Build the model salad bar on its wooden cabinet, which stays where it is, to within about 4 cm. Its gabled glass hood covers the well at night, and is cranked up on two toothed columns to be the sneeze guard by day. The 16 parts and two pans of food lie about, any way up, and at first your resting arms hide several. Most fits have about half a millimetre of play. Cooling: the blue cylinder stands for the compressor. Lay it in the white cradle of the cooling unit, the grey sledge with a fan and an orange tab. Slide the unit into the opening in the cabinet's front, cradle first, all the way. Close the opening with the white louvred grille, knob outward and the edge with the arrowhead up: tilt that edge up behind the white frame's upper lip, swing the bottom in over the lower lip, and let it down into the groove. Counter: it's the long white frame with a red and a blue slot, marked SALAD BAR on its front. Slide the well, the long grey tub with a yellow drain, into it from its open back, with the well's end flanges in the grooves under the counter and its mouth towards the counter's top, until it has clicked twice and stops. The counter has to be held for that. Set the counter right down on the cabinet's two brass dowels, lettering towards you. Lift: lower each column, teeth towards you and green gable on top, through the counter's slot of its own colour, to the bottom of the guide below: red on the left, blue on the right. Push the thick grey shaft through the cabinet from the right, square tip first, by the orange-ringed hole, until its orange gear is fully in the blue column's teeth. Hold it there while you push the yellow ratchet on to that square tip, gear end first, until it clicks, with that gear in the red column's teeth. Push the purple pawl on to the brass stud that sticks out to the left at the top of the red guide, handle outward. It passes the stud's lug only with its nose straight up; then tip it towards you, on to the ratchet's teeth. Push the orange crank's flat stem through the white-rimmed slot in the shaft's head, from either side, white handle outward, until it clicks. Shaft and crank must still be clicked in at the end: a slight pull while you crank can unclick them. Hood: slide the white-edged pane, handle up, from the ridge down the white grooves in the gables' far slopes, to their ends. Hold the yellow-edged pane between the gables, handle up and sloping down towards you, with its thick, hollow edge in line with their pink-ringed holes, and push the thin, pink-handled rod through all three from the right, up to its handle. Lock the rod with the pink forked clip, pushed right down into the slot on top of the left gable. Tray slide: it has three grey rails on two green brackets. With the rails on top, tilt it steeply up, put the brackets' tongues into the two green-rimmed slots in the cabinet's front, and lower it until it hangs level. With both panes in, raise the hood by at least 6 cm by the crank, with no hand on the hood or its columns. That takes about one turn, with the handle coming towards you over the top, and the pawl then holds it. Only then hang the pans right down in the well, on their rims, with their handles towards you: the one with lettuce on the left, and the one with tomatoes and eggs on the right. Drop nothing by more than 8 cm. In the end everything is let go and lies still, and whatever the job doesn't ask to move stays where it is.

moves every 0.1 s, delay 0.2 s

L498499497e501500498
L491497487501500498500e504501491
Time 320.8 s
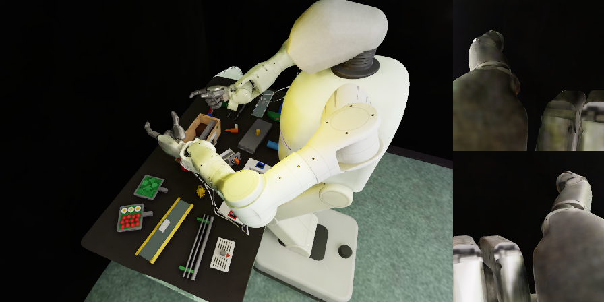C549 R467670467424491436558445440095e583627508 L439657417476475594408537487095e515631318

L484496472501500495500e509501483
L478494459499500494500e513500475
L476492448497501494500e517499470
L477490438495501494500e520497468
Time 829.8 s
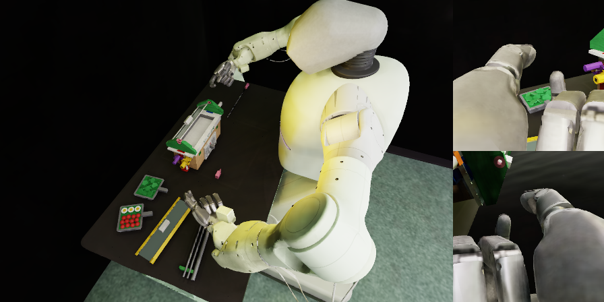C549 R491665496470499404552416485023e590611515 L469669343435456562510576564030e540597283

R553497558493519501500e553495504
R548495549496516501500e545492501
R541493538498512501500e536491499
R530493527499509500500e526492498
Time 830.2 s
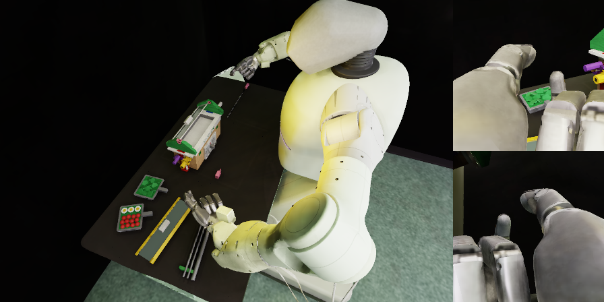C549 R514665522444487418548414481023e613611519 L469669343435456562510576564030e540597283

R517496515499506500500e515494499
R507499506e505498499
hold
hold
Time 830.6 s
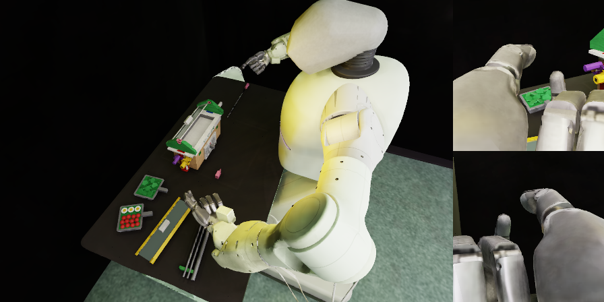C549 R524663531436485425546414478023e623609518 L469669343435456562510576564030e540597283

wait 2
L499499500e499498501
L495497502500499501500e497498502
L491493504500499502500e496497503
L487490506500498503500e495497504
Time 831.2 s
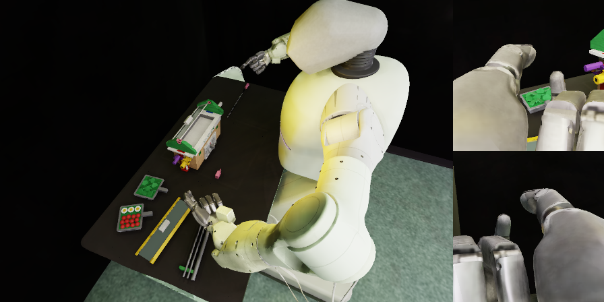C549 R524663531435485425546414478023e623608518 L469669343435456562509576564030e540597283

L483486508500498504500e493497505
L481484511501498504500e491496507
L478482515502498504500e488497508
L477480520502498504500e487498509
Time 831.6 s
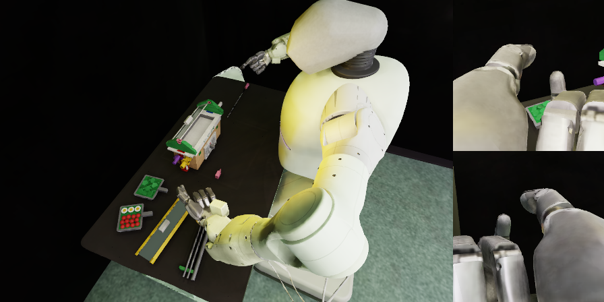C549 R524663531435485425546414477023e623608518 L463664347436452560504576565030e537596285

L477479524503498505500e486499511
L477478528505498505500e484501512
L478477531506497504500e483503513
L479477535507497503500e483504514
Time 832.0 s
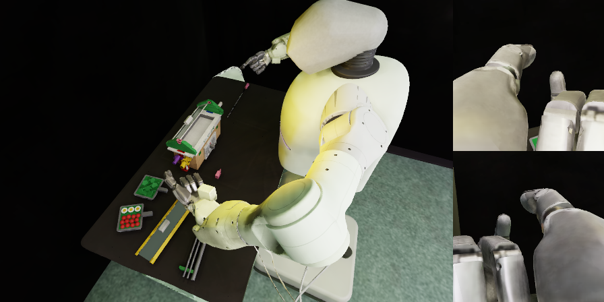C549 R524663531435485425546414477023e623608518 L452655356438445556496573568030e532595289

L481478538508498502500e483507516
L484478539510498501500e483510516
L486479540511497500500e483512517
L488481539512497499500e484515518
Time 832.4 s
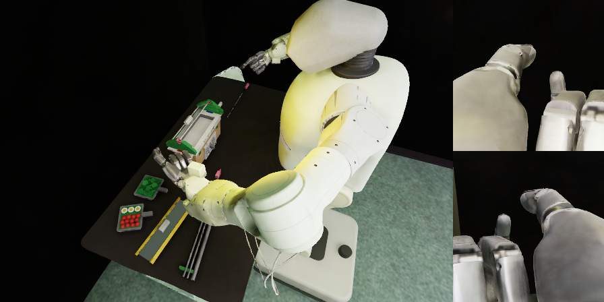C549 R524663531435485425546414477023e623608518 L443644371438436546490564576030e524598295

L489483538514496497500e485518518
L491485535514496496500e487520517
L492487531514496495500e489521516
L492489527515495493500e491522516
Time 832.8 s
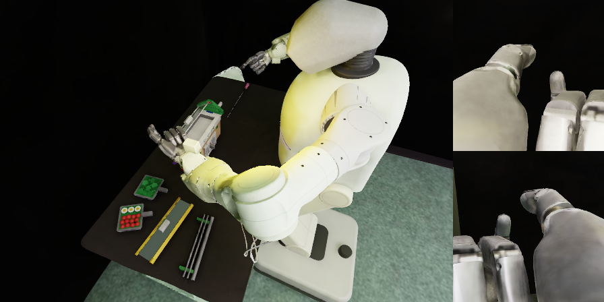C549 R524663531435485425546414477023e623608518 L438635387435430529487549586030e518604302

L493492523515494492500e493523515
L494494518514494491500e495523514
L493497513514495491500e497522512
L493499509513495491500e499522511
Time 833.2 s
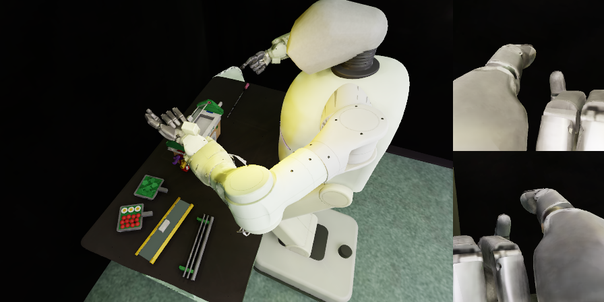C549 R524663531435485425546414477023e623608518 L434630398426433508483530594030e515613309

L494502505512494491500e500521510
L494504502511494491500e501519509
L494504500510495491500e502517507
L495505499508496492500e502514506
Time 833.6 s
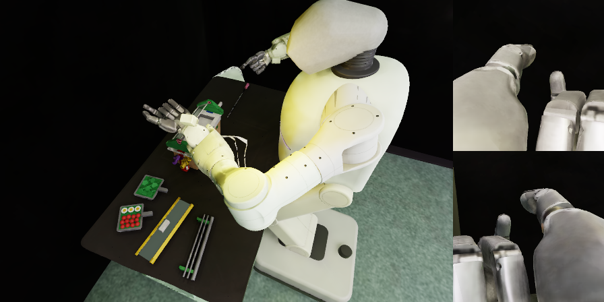C549 R524663531435485425546414477024e623608518 L431630401418444489478514597030e514622313

L496505499506497494500e502511505
L497504499505498496500e502509503
L499503499503498498500e501505502
Le500502501
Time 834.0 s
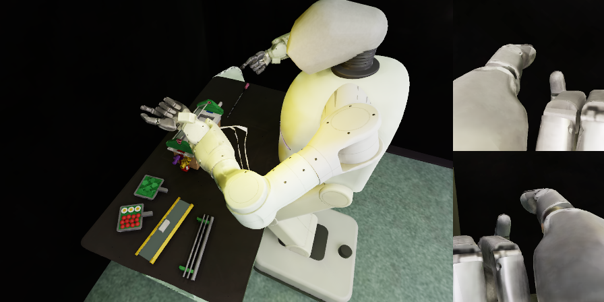C549 R524663531435485425546414477024e623608518 L429631400414454479474506596030e515628316

hold
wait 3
L499500500500500499500e500501500
L498503498502499497500e501504501
L498507496505497494500e503509502
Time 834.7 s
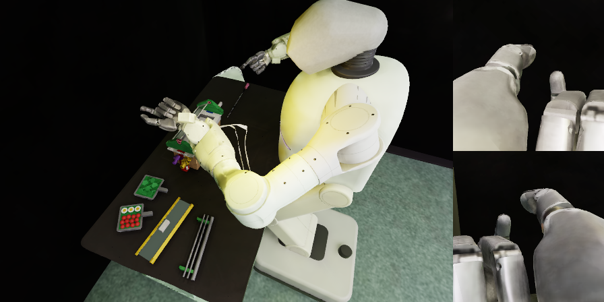C549 R524663531435485425546414477024e623608518 L429632400413456477472504596030e515629316

L497512494508496491500e505514504
L495516492510495489500e507518505
L495521488512493486500e509522506
L495527483514492484500e512525506
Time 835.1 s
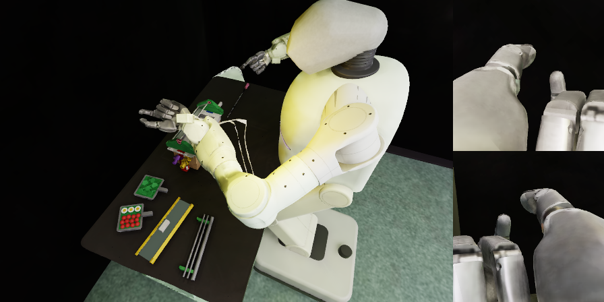C549 R524663531435485425546414477024e623608518 L428635398411467469468499595030e517634317

L496534479514491482500e516527505
L498540473515489480500e518528505
L501545468516488479500e522528504
L504550464516488479500e525528503
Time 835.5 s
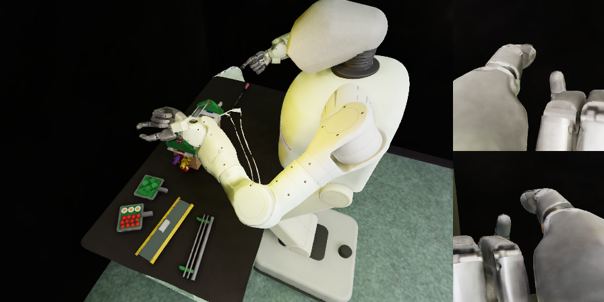C549 R524663531435485425546414477024e623608518 L425648389412497453454489588030e523644320

L508554461516488479500e527526502
L513557457515487479500e529524501
L517557455515486479500e530522501
L521555455514486481500e530519501
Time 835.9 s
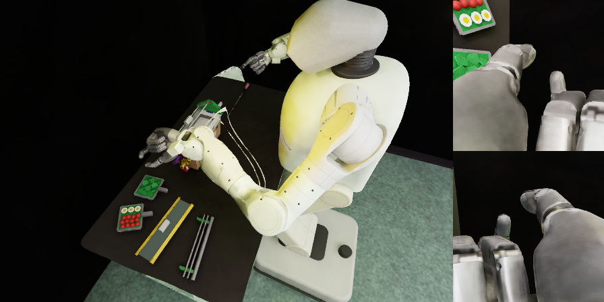C549 R524663531435485425546414477024e623608518 L428669373427536442434487574030e534656321

L524551457512487483500e530517500
L526547460511489484500e528513499
L525540464509490487500e525510498
L522532470507491490500e520508499
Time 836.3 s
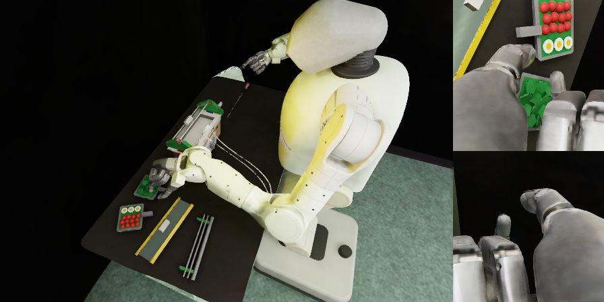C549 R524663531435485425546414477024e623608518 L437692353453565440418494558030e546663321

L517523479505494493500e515505499
L511513488503497496500e509503499
L504505496e503501500
hold
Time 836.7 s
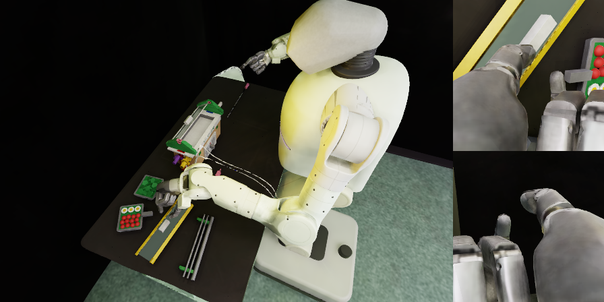C549 R524663531435485425546414477024e623608518 L445704342469575442412501548030e553666321

hold
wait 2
L498502497
L497505494
L497506493
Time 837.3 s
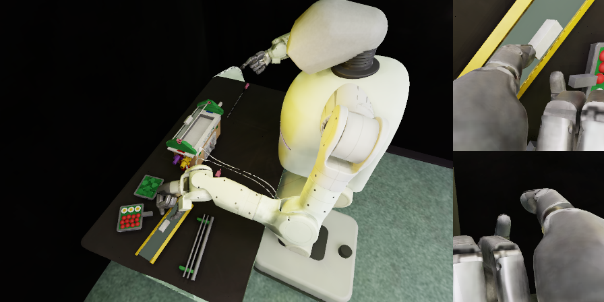C549 R524663531435485425546414477024e623608518 L446705341470576443412501548030e554667320

L497506494
L497505494
L497504495500499500500e501503507
L498502496e501503508
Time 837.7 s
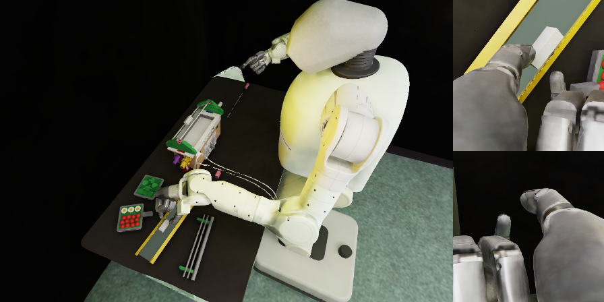C549 R524663531435485425546414477024e623608518 L444708339470576443412501548030e554667321

L499503498
L499504497
L499503497
L499503497
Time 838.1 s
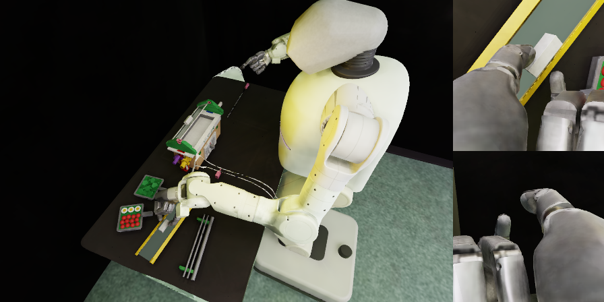C549 R524663531435485425546414477024e623608518 L444709337470576443412501547030e554667322

L498503497
L498502498
L499502498
L499502497
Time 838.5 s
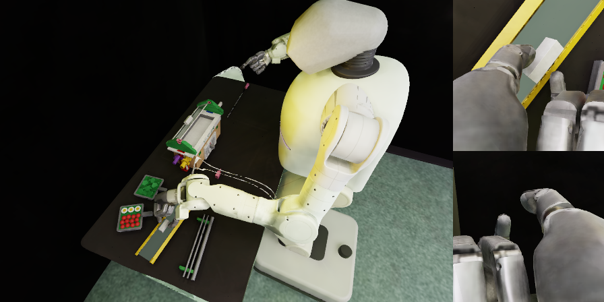C549 R524663531435485425546414477024e623608518 L443710336470576443412501547030e554667322

L499503497e501502506
L499502498e501502506
L499502500500500500495
L499502498500500500495
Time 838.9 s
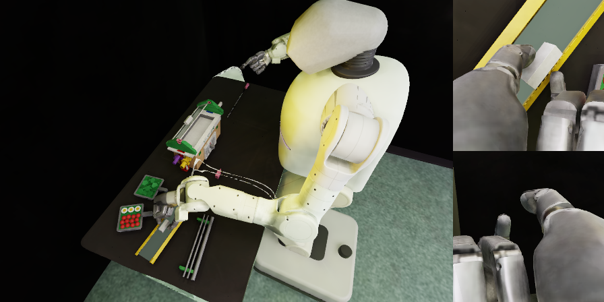C549 R524663531435485425546414477024e623608518 L443711335470576443412501547030e554668323

L499502498
L499502499500500500492
L499502501500500500492
L499502502
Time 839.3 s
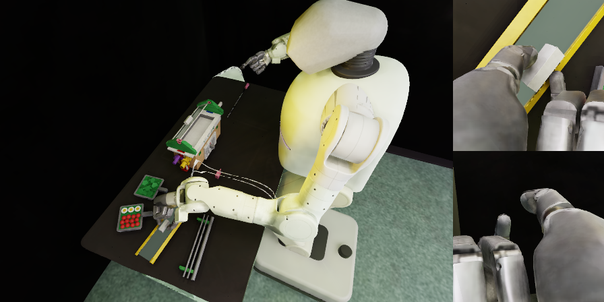C549 R524663531435485425546414477024e623608518 L442712335470576443412501547024e554668324

L500501501500500500484
L500500500500500500483
L500500500500500500490
L500500500500500500490
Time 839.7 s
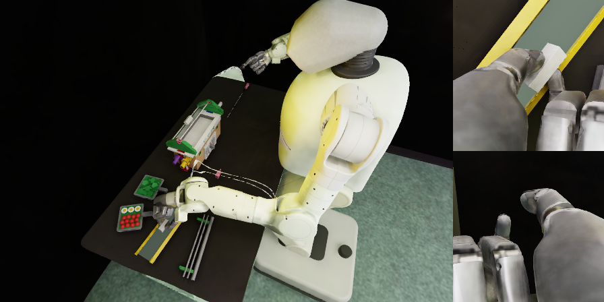C549 R524663531435485425546414477024e623608518 L442713335470576443412501547012e554668324

L500500499500500500490
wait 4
L500497500
L500493500
L500483500
L500476500
L499485499
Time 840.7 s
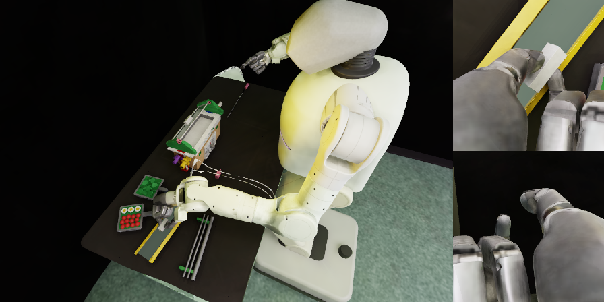C549 R524663531435485425546414477024e623608518 L442711336470577443412501547012e554668324

L499496499
hold
hold
L494488508500502503490e496499500
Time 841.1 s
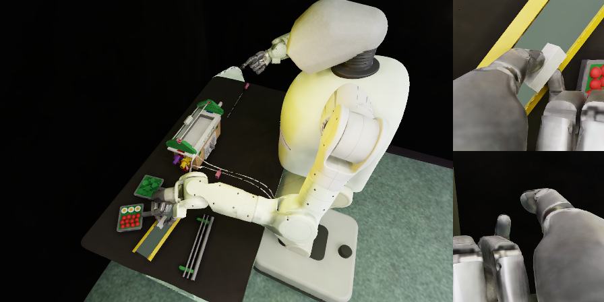C549 R524663531435485425546414477024e623608518 L442706336470577443412501547012e552667322

L479457532499510510490e486494498
L466417562498521519490e474488496
L468385587497529526490e464481494
L487367604496534531490e460474492
L516366610493538532490e460468490
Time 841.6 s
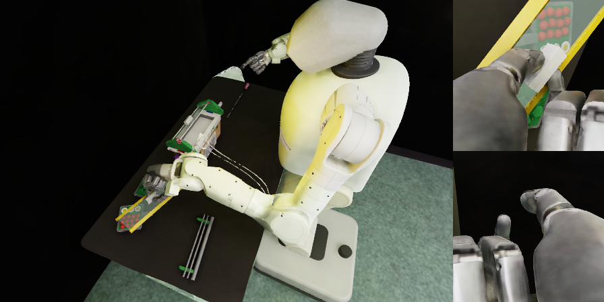C549 R524663531435485425546414477024e623608518 L432680355444567451426486566012e545663321

L545379605490539531490e462464489
L566402592489537529490e467462488
L576429573488533525490e474463487
L574454553489527520490e481468488
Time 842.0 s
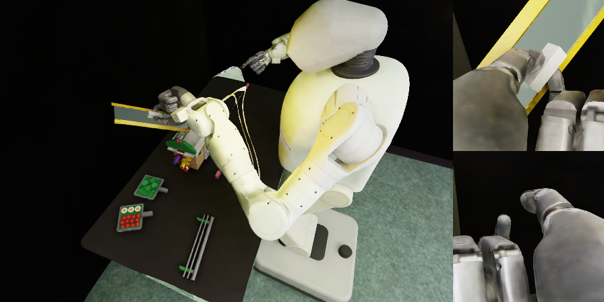C549 R524663531435485425546414477024e623608518 L444627401404526491484473595012e529650317

L559475534491519514490e487475491
L536488518494511508490e493485495
L513496506498504503490e498494498
L502499501
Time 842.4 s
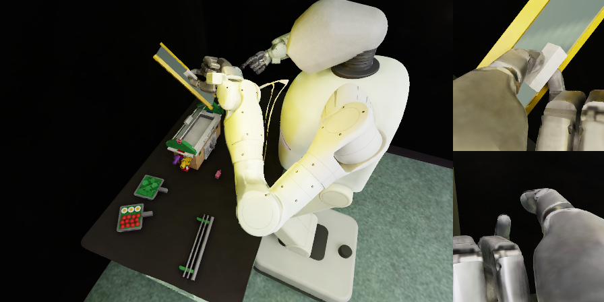C549 R524663531435485425546414477024e623608518 L471609422403502524524489597012e522638313

hold
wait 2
L501501502499501500490e500499500
L503504506498503501490e499498500
L506509512497505502490e498496500
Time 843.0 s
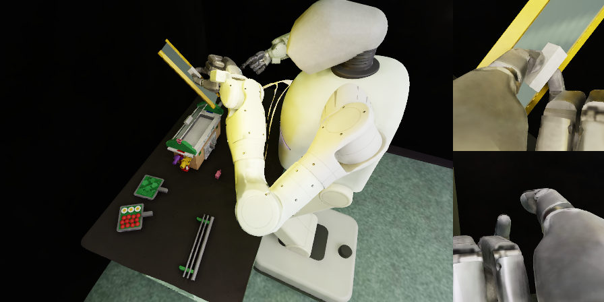C549 R524663531435485425546414477024e623608518 L473609423404501526526490596012e521636313

L508513517496507504490e496494500
L511517520495510505490e496492500
L515523523494512505490e495491500
L517530524493514504490e494489500
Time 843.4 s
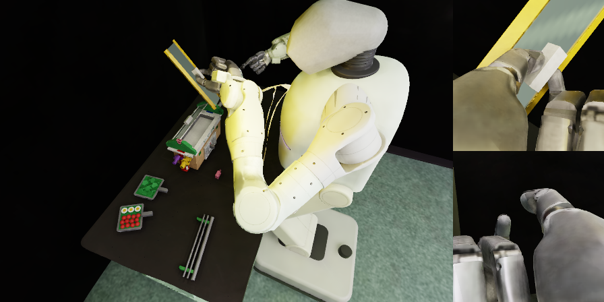C549 R524663531435485425546414477024e623608518 L476614429406499535535496594012e520634313

L520536522491516504490e494487500
L522542519490517504490e494486500
L524549515489517502490e494485500
L525555508488518500490e494484499
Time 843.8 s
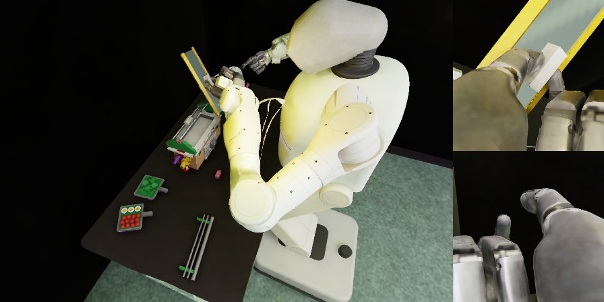C549 R524663531435485425546414477024e623608518 L484628438417499555555510583012e517629313

L525560500487518499490e495484498
L524563491487517498490e496484498
L524564481486517495490e496483497
L522564472485516493490e497483497
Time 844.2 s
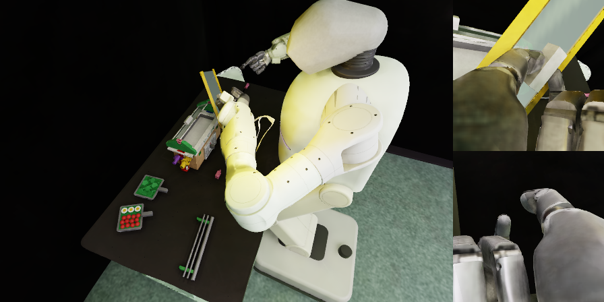C549 R524663531435485425546414477024e623608518 L495653441435511575575523562012e515623312

L520561464485514492490e498483497
L518558456484512491490e499483496
L516553450484510489490e500484496
L514546447485508488490e500485495
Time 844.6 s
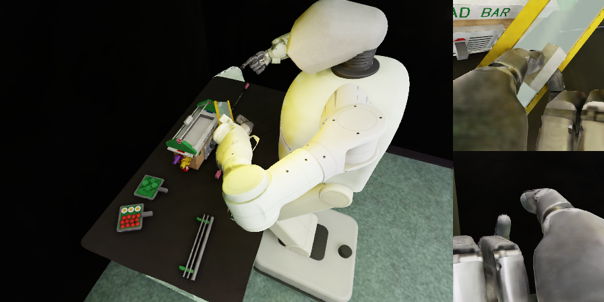C549 R524663531435485425546414477024e623608518 L505680427456535582589524538012e514616311

L512540445486506489490e501486495
L511533446487504489490e502487495
L509526449487502489490e502489495
L508520453489501490490e502490496
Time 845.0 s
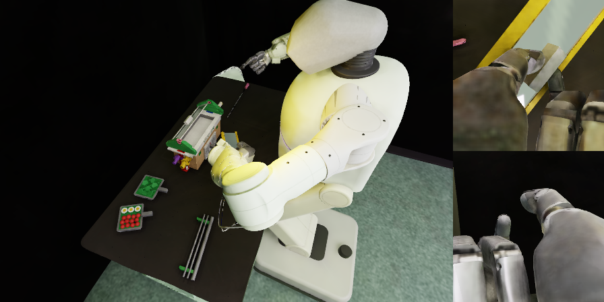C549 R524663531435485425546414477024e623608518 L512699404473559576596514523012e514609309

L507515459491500491490e502492497
L505511467492500493490e501494497
L504507477494500495490e501496498
L502504487497500497490e500497499
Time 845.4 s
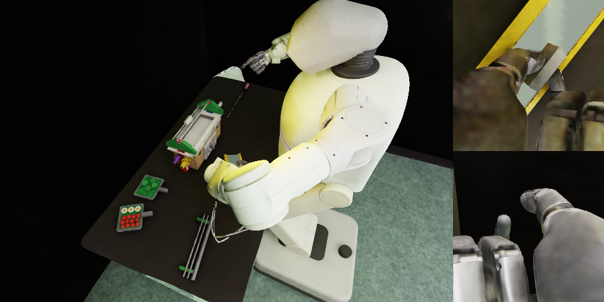C549 R524663531435485425546414477024e623608518 L515708385484573566598503520012e515606307

L501501495e500499500
hold
hold
hold
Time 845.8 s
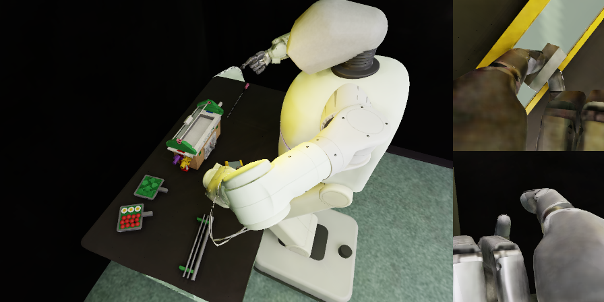C549 R524663531435485425546414477024e623608518 L516709380486577563598501520012e515605307

hold
L500502500
L499503501
L499504501
L500503501
L500503501500500499490
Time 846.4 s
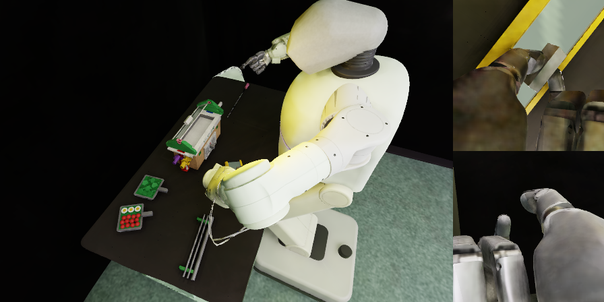C549 R524663531435485425546414477024e623608518 L516710380487577563598501520012e515605308

L499503501
L500503501
L500503501e496498507
L500503501e496498507
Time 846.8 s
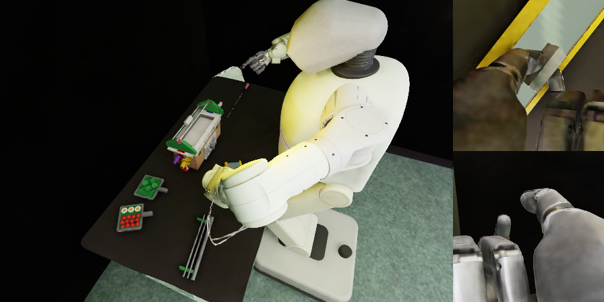C549 R524663531435485425546414477024e623608518 L515711381487577563598500520012e514606309

L499502501
L500503500
L500503500
hold
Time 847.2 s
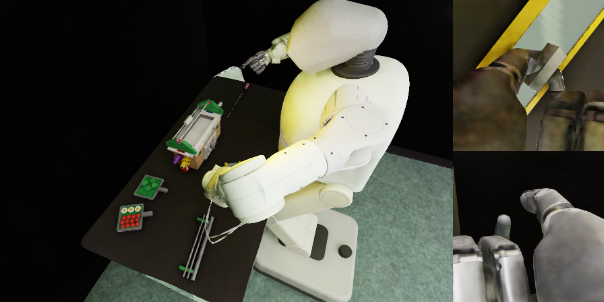C549 R524663531435485425546414477024e623608518 L515712381487577563598500520012e513605311

hold
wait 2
L500500500499500499518
L500500500499500499518
L500500500500500500514
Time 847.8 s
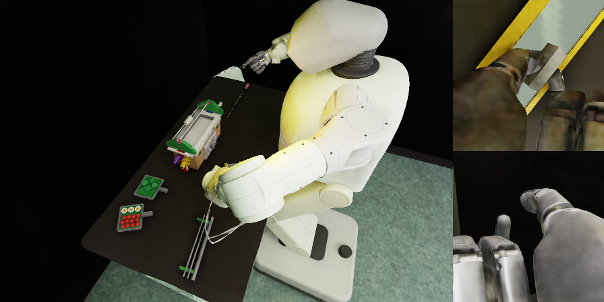C549 R524663531435485425546414477024e623608518 L515713381487577563598499520013e513606311

hold
hold
hold
hold
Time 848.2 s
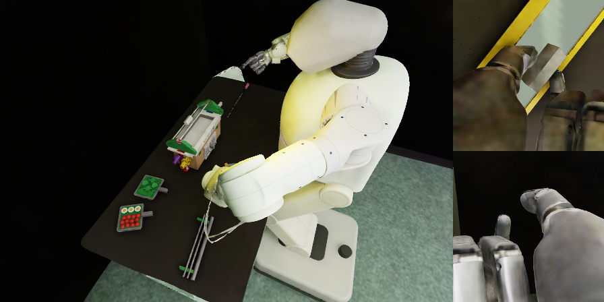C549 R524663531435485425546414477024e623608518 L515713381488577562598499520026e513605310

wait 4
L501491494
L501481487
L501478484
L502478483
L501488490
L499497498
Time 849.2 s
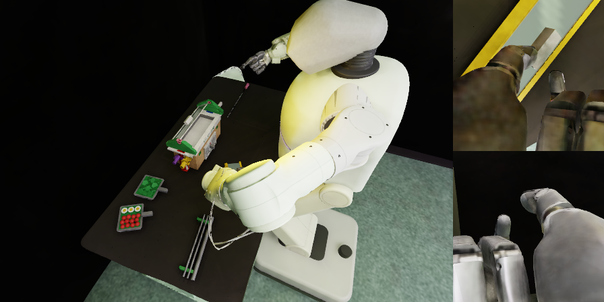C549 R524663531435485425546414477024e623608518 L516705376488577562598499520026e517602304

L500500500
hold
Le500500500
L502501502501502501500e500502500
L504502505502504503500e500504500
L506502508502506504500e500506500
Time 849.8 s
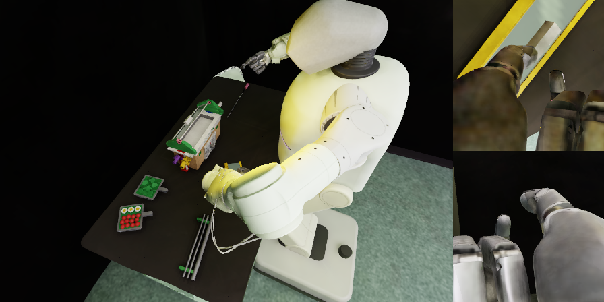C549 R524663531435485425546414477024e623608518 L516703374488577563598500520026e519601301

L507502510503508505500e500509500
L508502512505509505500e500511500
L509502514506510506500e500512500
L509502516506511508500e501513499
